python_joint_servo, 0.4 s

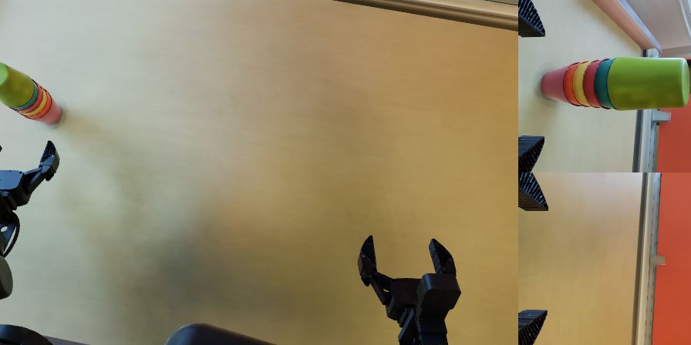R joints 58 -13 -4 -143 -11 25 -1, 271 -233 213, 81 10 -58, 13 -99 0, 105. L joints 29 26 21 -86 30 3 -12, 344 544 108, 85 15 -50, 17 -99 0, 105. Camera 184 13 1093, 18 3 -98, 17 -98 0
right.servo_j([1.016, -0.230, -0.063, -2.504, -0.185, 0.435, -0.026])
right.gripper.move(0.105)
left.servo_j([0.509, 0.450, 0.373, -1.502, 0.527, 0.052, -0.210])
left.gripper.move(0.105)

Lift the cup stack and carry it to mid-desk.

left.servo_j([0.489, 0.457, 0.366, -1.487, 0.526, 0.055, -0.213])
